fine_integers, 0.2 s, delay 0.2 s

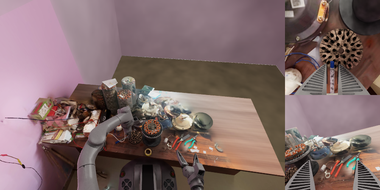R 367 -263 200, 94 0 -35, -10 -96 -26, 119. L 591 154 33, -1 1 -100, -89 -45 0, 29. Camera -44 8 1221, 68 2 -73, 0 -100 -2
36653,-26327,19997,-24295,3481,-16940,11876,59082,15443,3289,-26751,16419,165,2894

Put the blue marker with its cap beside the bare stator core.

36653,-26327,19997,-24295,3481,-16940,11871,59356,15040,3339,-26778,16449,9,2926
